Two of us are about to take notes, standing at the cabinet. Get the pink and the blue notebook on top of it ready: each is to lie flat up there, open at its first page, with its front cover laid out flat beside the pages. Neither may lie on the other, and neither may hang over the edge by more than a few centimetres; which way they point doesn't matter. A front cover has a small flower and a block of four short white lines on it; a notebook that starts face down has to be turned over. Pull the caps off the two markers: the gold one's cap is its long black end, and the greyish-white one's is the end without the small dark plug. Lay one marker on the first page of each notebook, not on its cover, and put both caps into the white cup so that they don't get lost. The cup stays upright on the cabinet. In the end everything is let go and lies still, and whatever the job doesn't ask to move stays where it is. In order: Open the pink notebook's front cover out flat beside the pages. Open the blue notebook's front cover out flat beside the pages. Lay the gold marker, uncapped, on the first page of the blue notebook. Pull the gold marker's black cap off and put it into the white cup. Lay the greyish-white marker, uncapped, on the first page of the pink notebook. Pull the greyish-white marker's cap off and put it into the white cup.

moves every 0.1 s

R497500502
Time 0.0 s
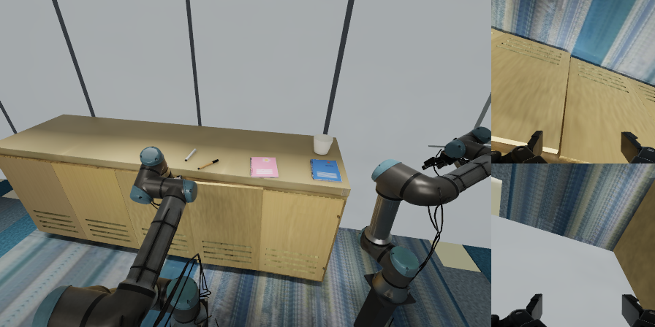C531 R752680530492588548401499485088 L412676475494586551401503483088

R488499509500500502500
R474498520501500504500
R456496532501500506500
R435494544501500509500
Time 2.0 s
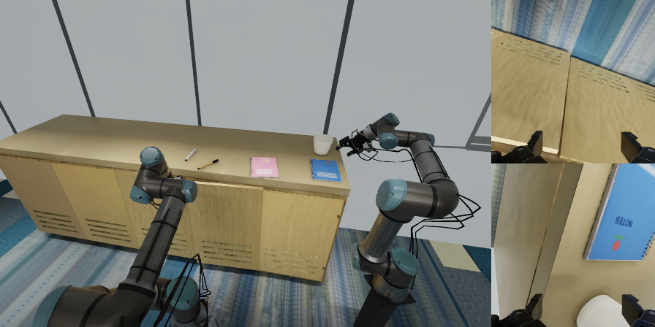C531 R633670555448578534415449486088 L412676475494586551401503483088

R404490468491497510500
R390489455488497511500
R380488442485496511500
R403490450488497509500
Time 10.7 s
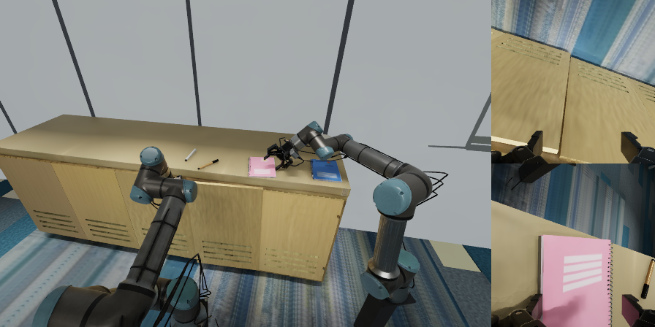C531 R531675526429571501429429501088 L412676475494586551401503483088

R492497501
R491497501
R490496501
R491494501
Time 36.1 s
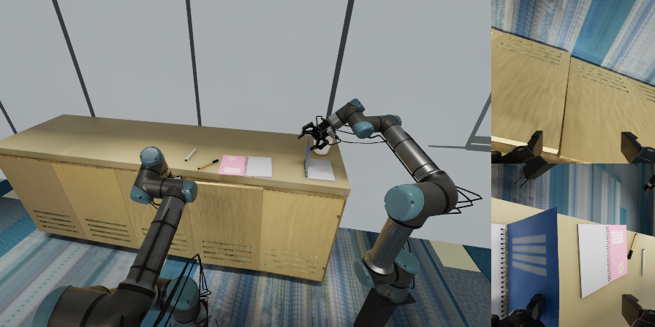C531 R573646531430571511430430511088 L412676475494586551401503483088

R478504504
R478506504
R478508503
R478509503
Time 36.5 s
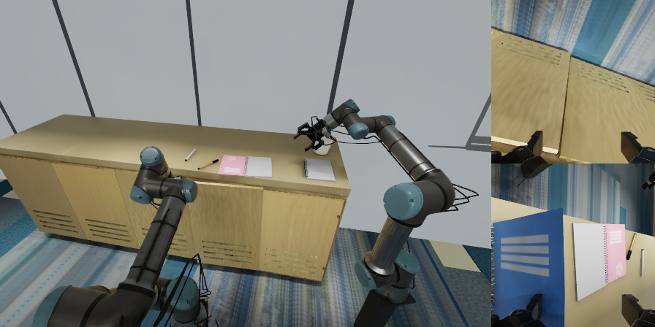C531 R567647532430571511430430511088 L412676475494586551401503483088

R478510503
R478512504
R481511503
R482513503
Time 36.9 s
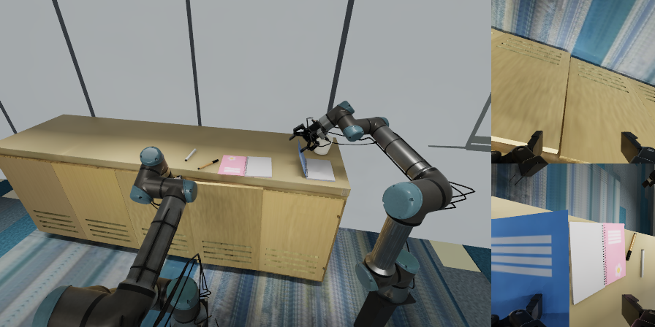C531 R562649533430571511430429511088 L412676475494586551401503483088

R483515503
R484517503
R484519503
R484520503
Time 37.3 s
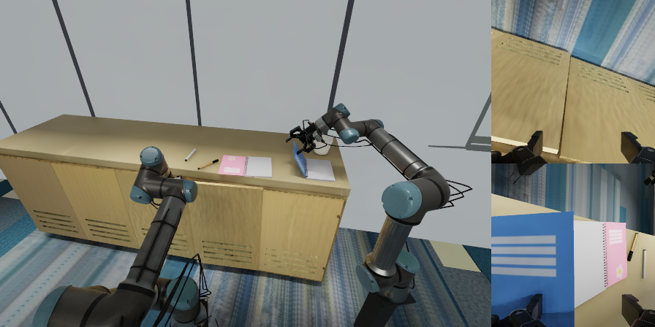C531 R558653533430571511430429511088 L412676475494586551401503483088

R484521503
R484520503
R486521502
R488522502
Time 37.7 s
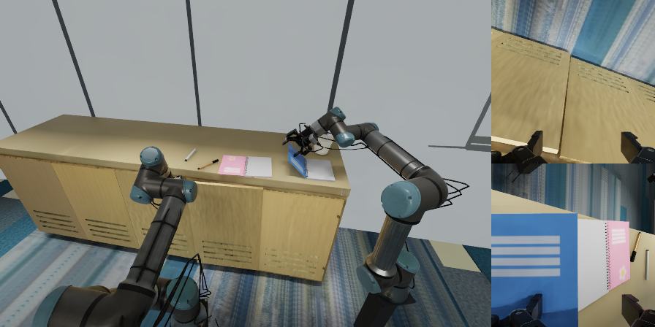C531 R555657534430571511430429511088 L412676475494586551401503483088

R489523502
R490524502
R491525501
R491525501
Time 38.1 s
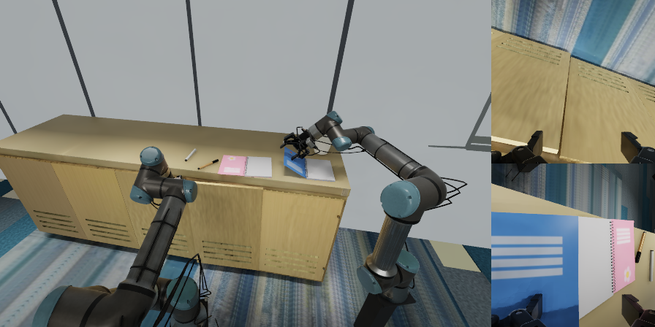C531 R552662534430571511430429511088 L412676475494586551401503483088

R492522501
R493522501
R494521501
R496518501
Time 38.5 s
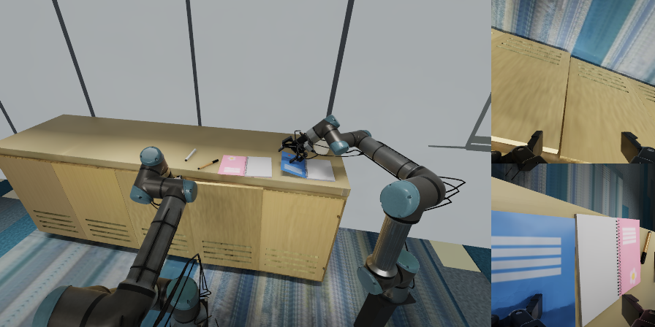C531 R550667534430571511430429511088 L412676475494586551401503483088

R497517501
R498517501
R498515500
R499512500
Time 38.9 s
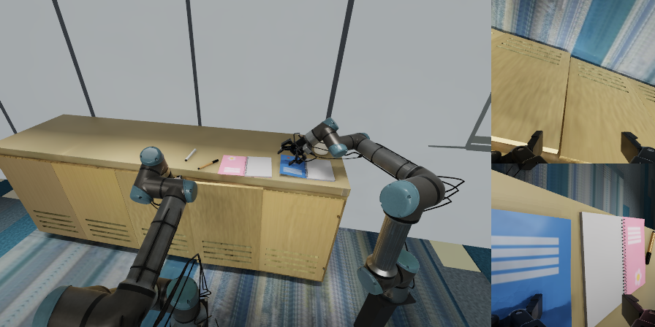C531 R550671535430571511430429511088 L412676475494586551401503483088

R499509500
R500506500
R500504500
R500497500
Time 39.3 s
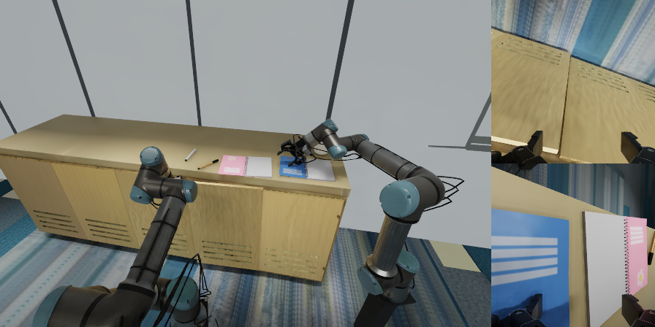C531 R549672535430571511430429511088 L412676475494586551401503483088

R500490500
R500484500
R500479500
R500477500
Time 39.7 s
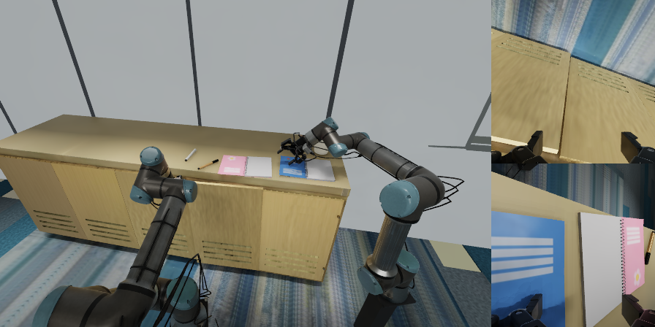C531 R549669535430571511430430511088 L412676475494586551401503483088

R500482500
R500487500
R500492500
R500496500
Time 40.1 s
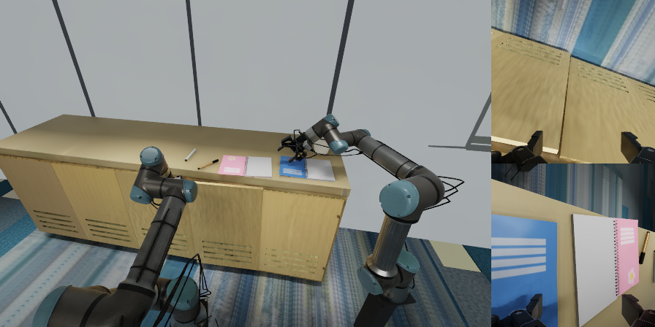C531 R549666534430571511430430511088 L412676475494586551401503483088

R500498500
hold
hold
hold
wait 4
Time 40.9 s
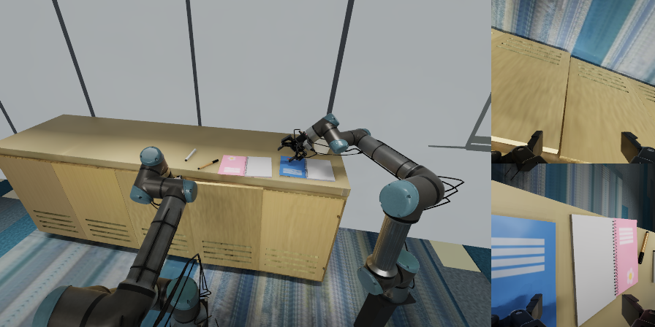C531 R549665534430571511430430511088 L412676475494586551401503483088

hold
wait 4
L502499503500501500500
L507498510499505500500
L516495522498512500500
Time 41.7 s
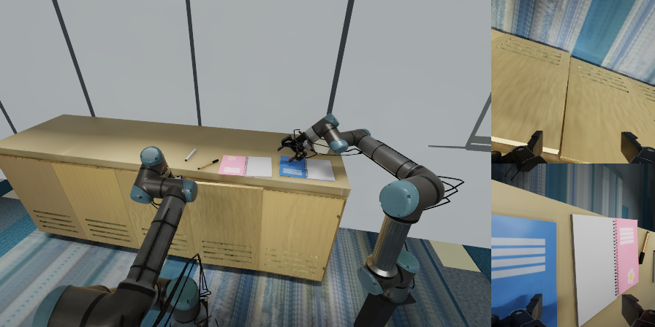C531 R549665534430571511430430511088 L413676475494586550401503485088

L526492537498519500500
L535490552498526500500
L543490567498533500500
L549490578499538500500
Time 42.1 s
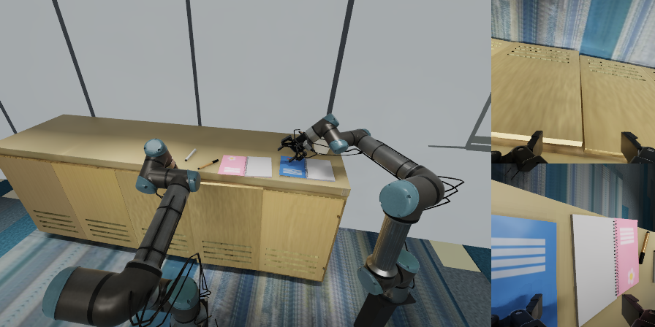C531 R549666534430571511430430511088 L420674486504587549400502504088

L553493587501542499500
L554496593503544499500
L553499595505544498500
L550503593506542498500
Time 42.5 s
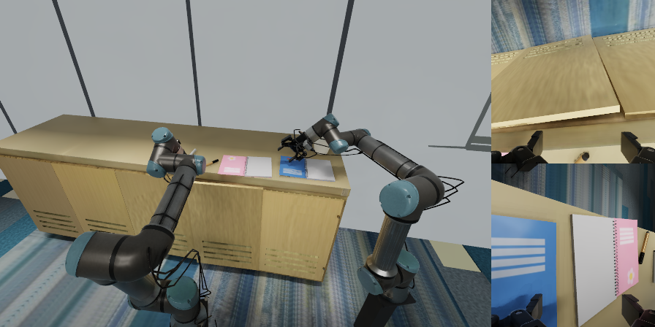C531 R549665534430571511430430511087 L433673508522587545408503539088

L545506588507539498500
L539508578508535498500
L531508565508529498500
L523507548506521498500
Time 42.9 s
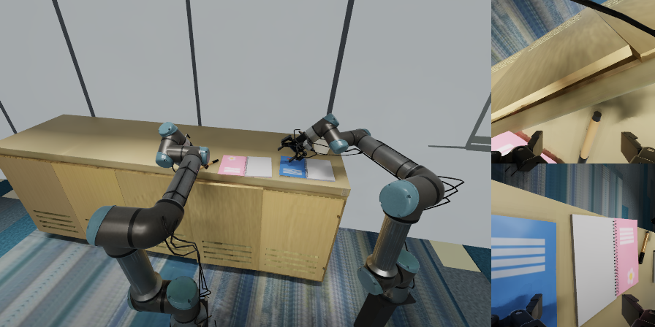C531 R549665534430571511430430511087 L443675527536584541424501565088

L514505532504514498500
L508503519503508499500
L504501510501504499500
L501500505
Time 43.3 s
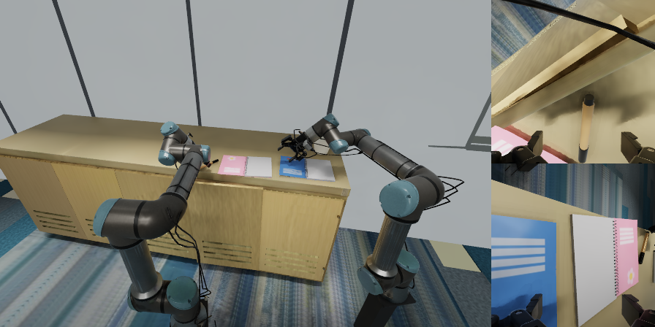C531 R549665534430571511430430511087 L446676532541582540430500571088

L500500503
hold
hold
hold
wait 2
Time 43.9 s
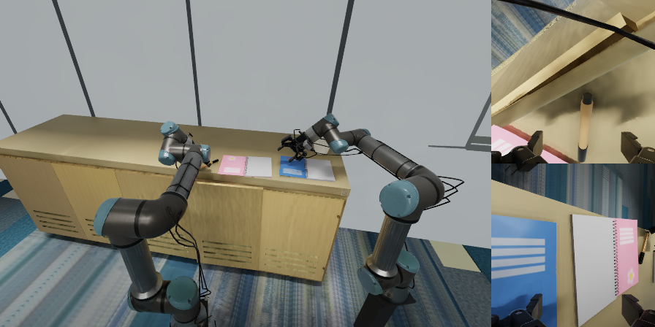C531 R549665534430571511430430511087 L446676533541582540430501571088

L499503501500500500460
L498507502500500500460
L498509503501500500460
L498511504
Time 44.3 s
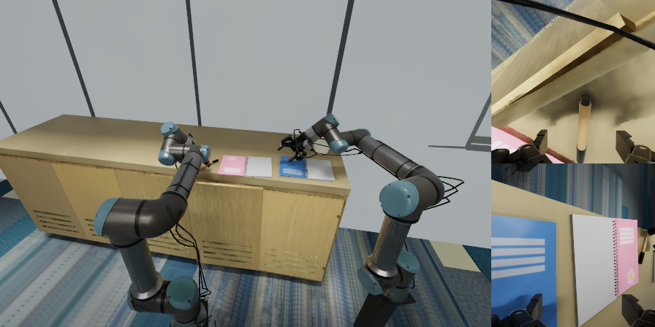C531 R549665534430571511430430511087 L445677534541582540430500571071

L498510503500500500460
L499508502500500500460
L499505501500500500460
L500504501500500500460
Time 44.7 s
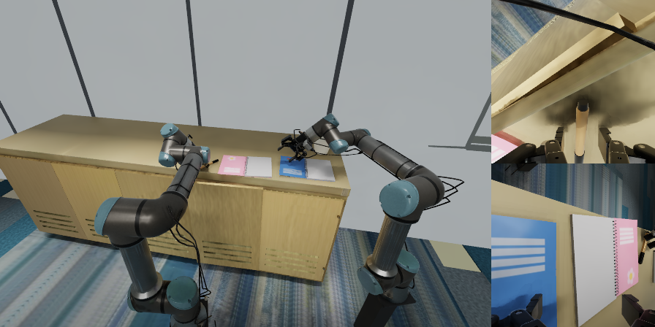C531 R549665534430571511430430511087 L445679534541582540430500571037

L500503500500500500460
L500502500500500500470
L500502500500500500484
L500502500500500500488
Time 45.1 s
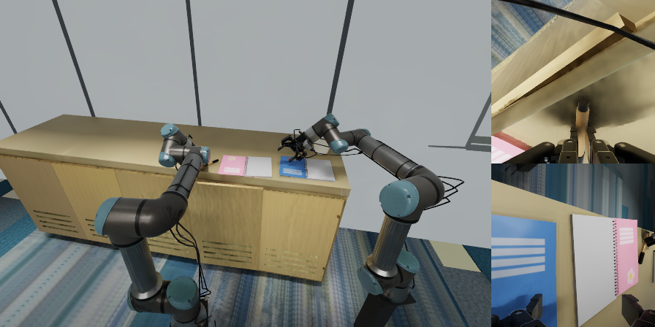C531 R549665534430571511430430511087 L445679534541582540430500571012

L500502500500500500488
L500496500500500500488
L500490500
L500484499
L500479500
L500481500
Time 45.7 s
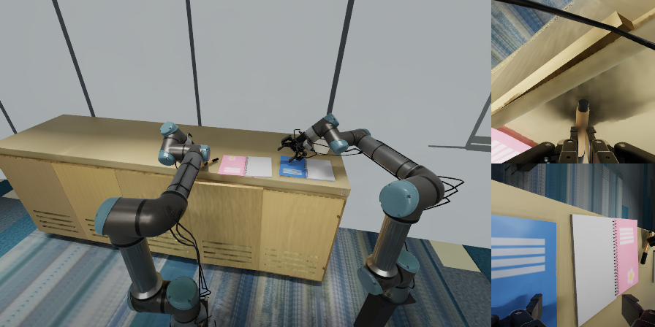C531 R549665534430571511430430511087 L445676534541582540430500571012

L500486500
L500491500
L500495500
L500497500
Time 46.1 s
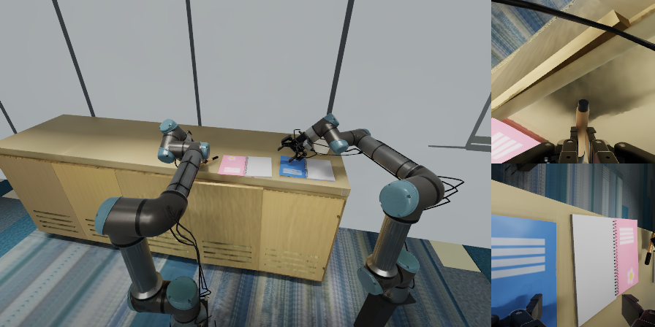C531 R549665534430571511430430511087 L445673534541582540430500571012

hold
hold
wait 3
R495487498500499505500
R486457492502497514500
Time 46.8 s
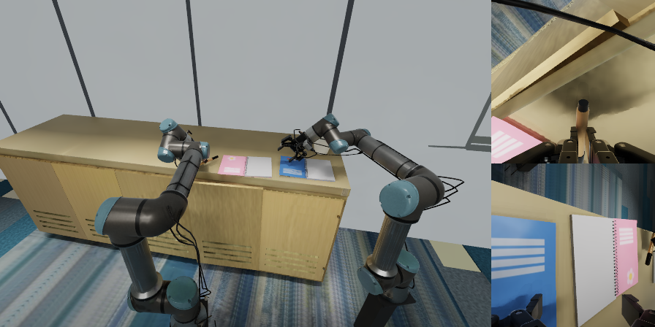C531 R549665534430570511431429511087 L445673534541582540430500571012

R478428485503495522500
R478419482503495524500
R483433484503496519500
R490455489502497513500
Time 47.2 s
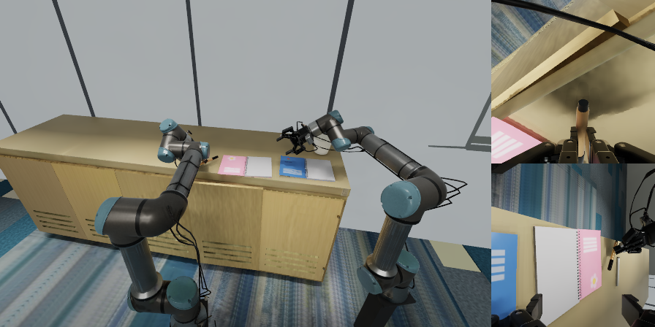C531 R544649531418557509444418507087 L445673534541582540430500571012

R495474493501498507500
R498487497501499503500
R499493499
R499496500
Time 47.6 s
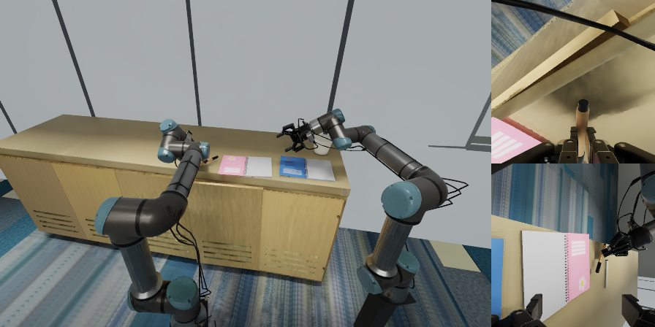C531 R543644529416553509447415506087 L445673534541582540430500571012

R500497500
R500498500
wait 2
L511498502500503499490
L539493508502511495490
L580486514504522488490
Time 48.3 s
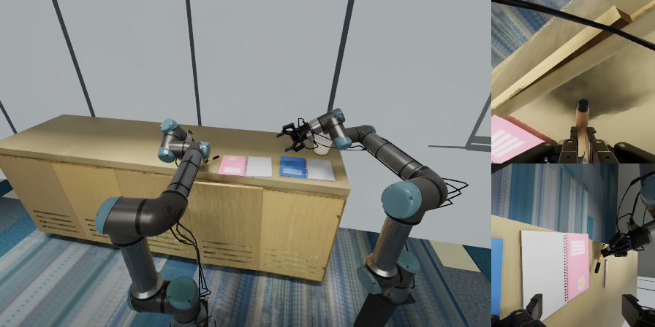C531 R543644529416553509447415505087 L448673535544581539432501573012

L625476517507535481490
L610478514506531483490
L636470509508538477490
L603477504506529483490
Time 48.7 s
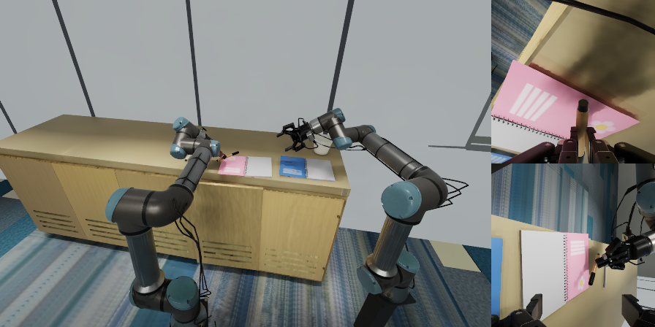C531 R543644530416553509447415505087 L471668538561573530451505587012

L625469497508535478490
L639464487509540474490
L614469487507533478490
L617466479507535476490
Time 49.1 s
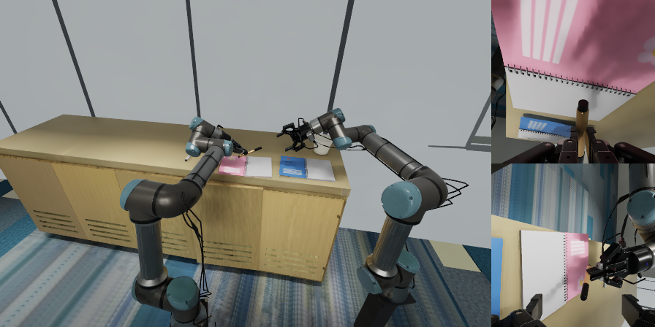C531 R543644530416553509447415505087 L505660537582556511483505598012

L604468475506532477490
L586473476505527481490
L561480481504519486490
L537488488503512491490
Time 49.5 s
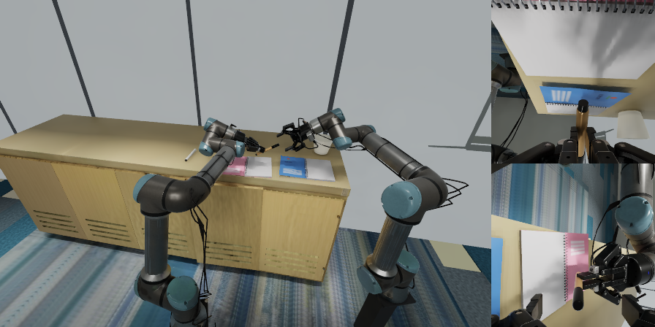C531 R543644530416553509447415505087 L525654533590543495505502600012

L520493493502506495490
L510497497501503497490
L505498499
L503499499
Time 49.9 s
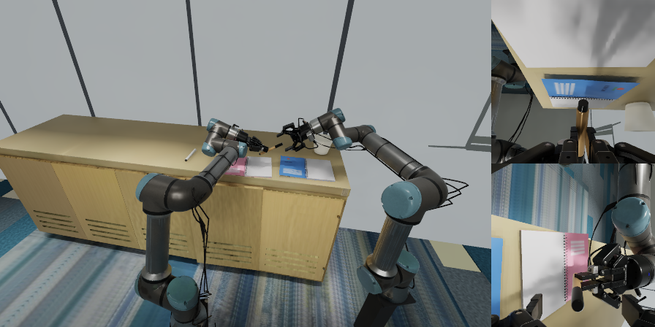C531 R543644530416553509447415505087 L529652531592539491510500600012

L502500500
hold
hold
hold
R500500500500500501460
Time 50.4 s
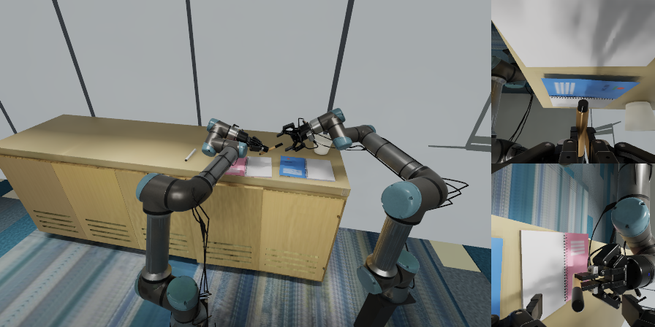C531 R543644529416553509447415505087 L529652531592539491510500599012

R500500500500500501460
R500500500500500500460
hold
R500499501500500500460
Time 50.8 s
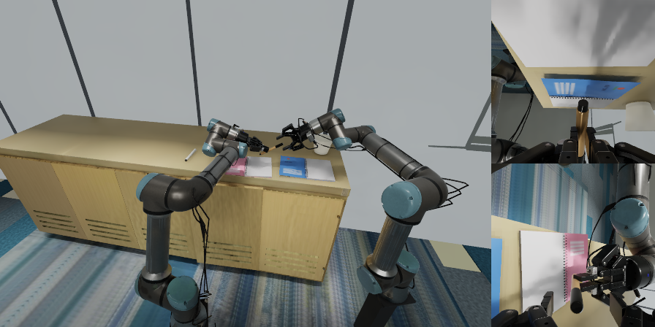C531 R543644529416553509447415505059 L530652531592539490510500599012

R500499501500500500460
R500499501500500500460
R500499501500500500460
R500500501500500500460
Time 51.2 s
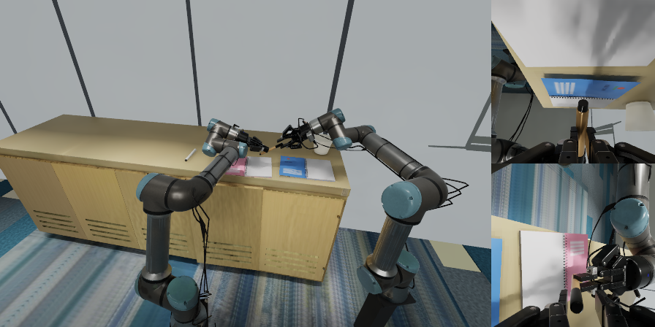C531 R543644529416553509447415505034 L530652531592539490510500599012

R500500501500500500466
R505497500500500500480
R510494500500500500485
R515490499500500500485
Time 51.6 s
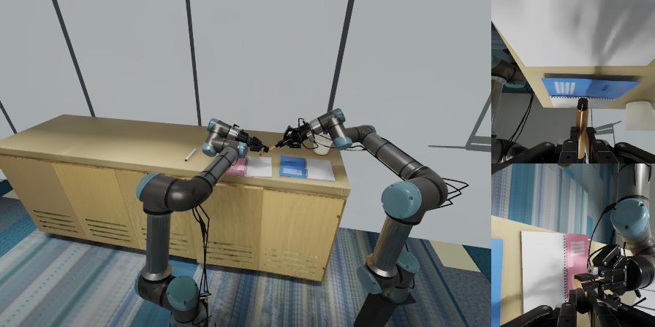C531 R544644529416553508447415505015 L530652531592539490510500599012

R519487499500500500485
R521485498
R521485498
R521485498
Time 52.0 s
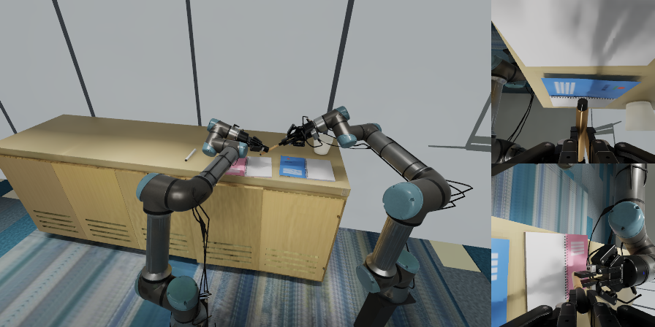C531 R548641529416553508447415505015 L530652531592539490510500599012

R520486498
R515489499
R510493500
R506495500
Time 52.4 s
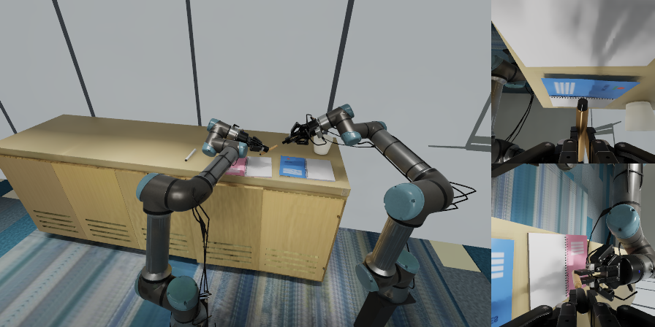C531 R552638528416553508447415505015 L529652531592539491510500599012

R503497500
R502498500
R501498500
R501498501
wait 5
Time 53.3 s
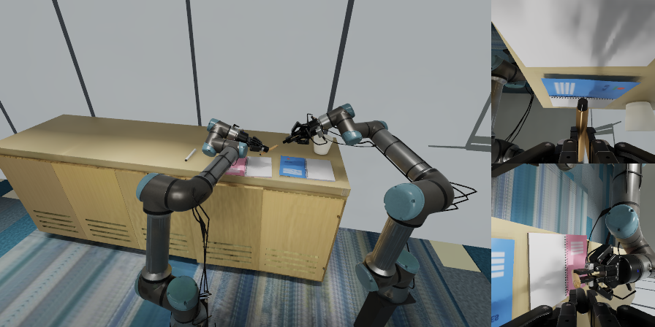C531 R553638529416553508447415505015 L529652531592539490510500599012

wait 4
R503502504501501499490
R511506516505502494490
R525512534511503487490
R542518554517503479490
R563522572523503470490
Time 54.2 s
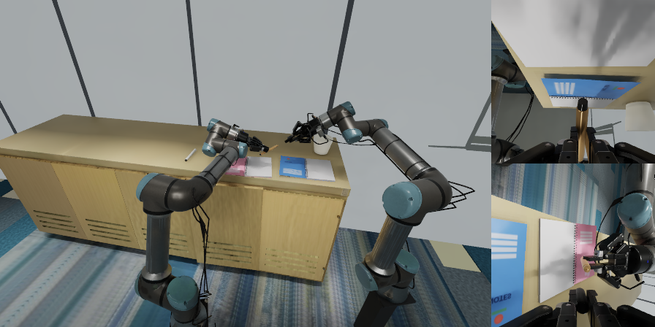C531 R558640536421560514440420500015 L529652531592539490510500599012

R583525584526502462490
R602524589527501455490
R585518569520500463490
R595514566518498460490
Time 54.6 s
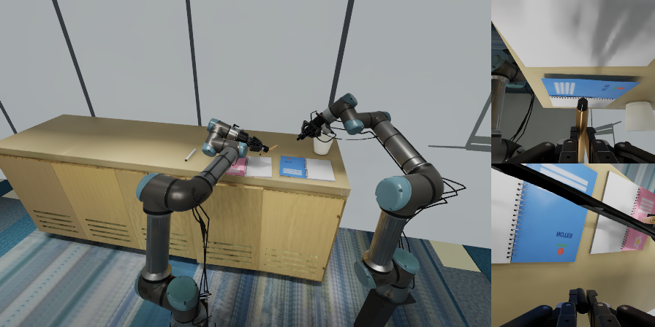C531 R578646555443577530418445487015 L529652531592539490510500599012

R602509561515497458490
R611505558513495456490
R612501551511495456490
R601498541508495461490
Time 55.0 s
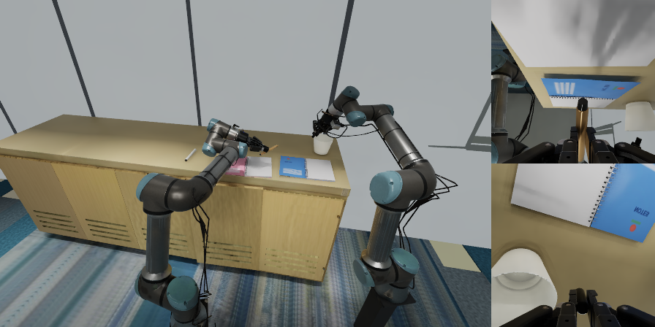C531 R603647570471588539405478479015 L529652531592539490510500599012

R579497529505496470490
R553497518503497480490
R531498510501498488490
R516499505500499494490
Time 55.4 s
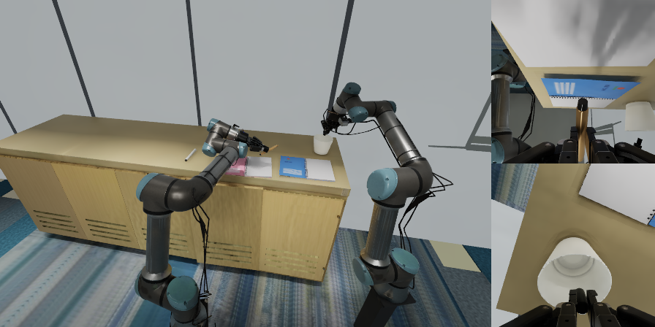C531 R618647575488590541403498476015 L529652531592539490510500599012

R508499502500500497490
R504500501
R502500500
hold
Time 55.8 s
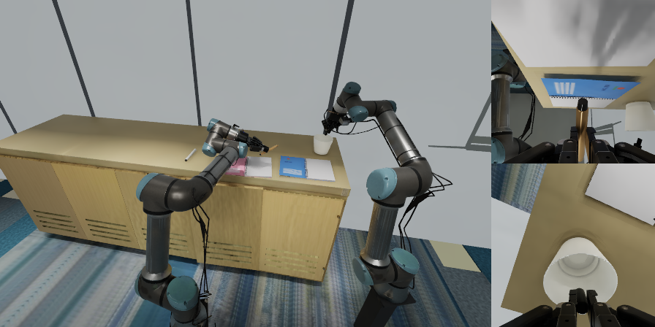C531 R619647576489591541403500476015 L529652531592539490510500599012

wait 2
R498513507
R493543519
R488573529
R486582531
R488567524
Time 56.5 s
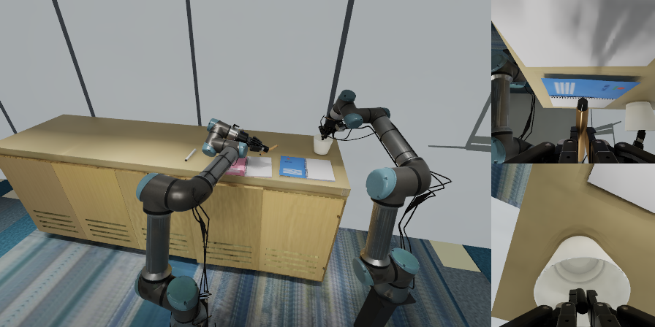C531 R617660581490591541403500476015 L530652531592539490510500599012

R492546515
R495526507
R497514503
R498507501
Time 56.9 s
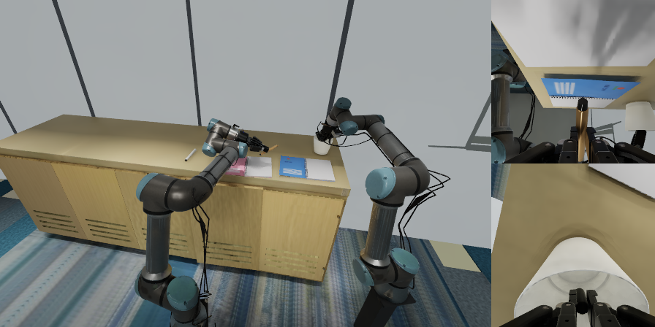C531 R616668584490591541403500476015 L530652531592539490510500599012

R499504501
R499502501
hold
hold
hold
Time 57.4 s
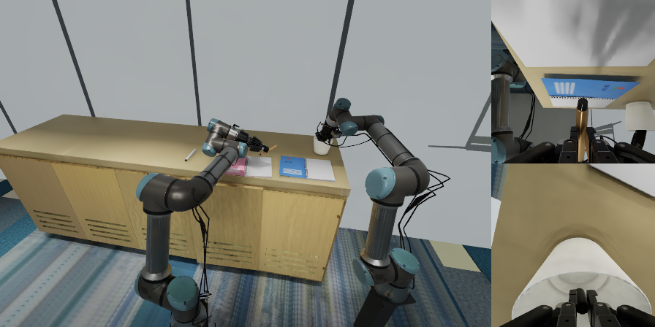C531 R616669584490591541403500476015 L530652531592539490510500599012

hold
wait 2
R499499499500499500514
R500499499500499500507
R500499499500500500507
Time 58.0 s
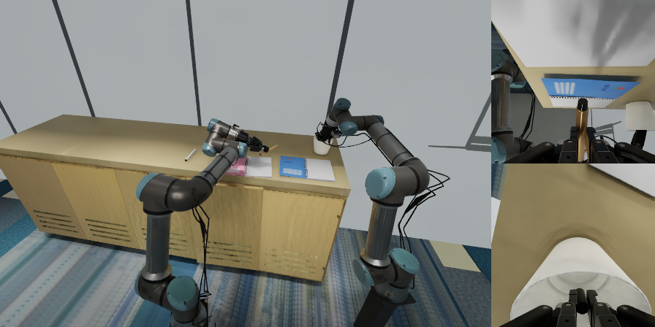C531 R615669584490591541403500476015 L530652531592539490510500599012

R500500499500500500507
R500499500500500500507
hold
hold
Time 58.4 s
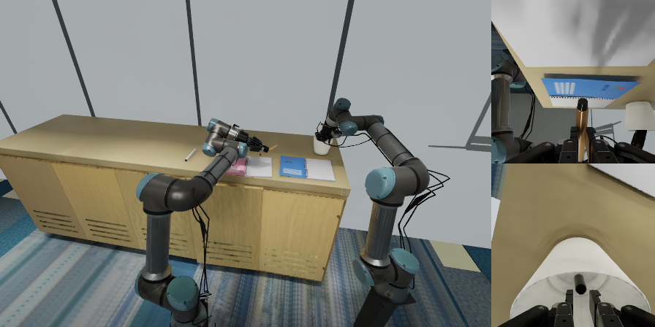C531 R615669584490591541403500476021 L530652531592539490510500599012

hold
hold
hold
hold
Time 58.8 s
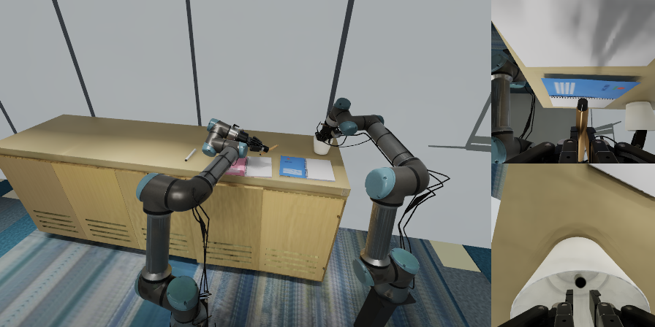C531 R615668584490591541403500476021 L530652531592539490510500599012

hold
hold
hold
R502486495
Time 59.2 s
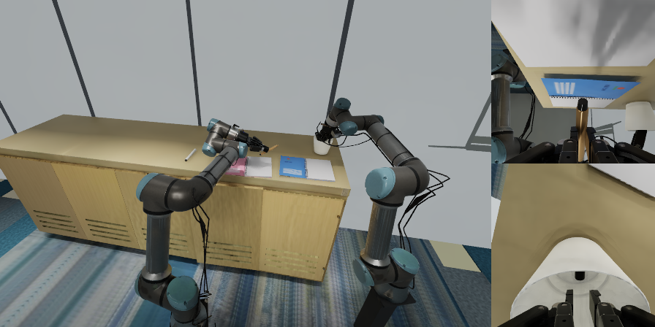C531 R615668584490591541403500476021 L530652531592539490510500599012

R507456482
R511426468
R513418463
R511433468
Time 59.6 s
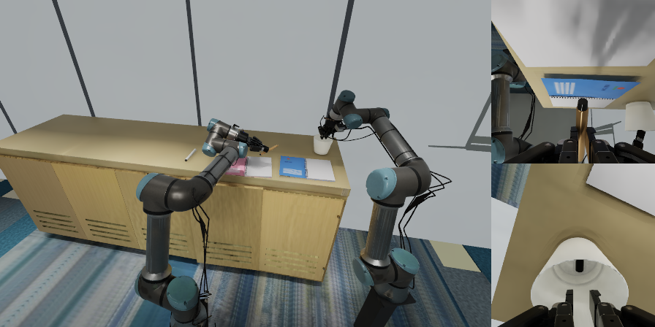C531 R617655579490591541403500476021 L530652531592539490510500599012

R508455478
R504475487
R502487493
R501493496
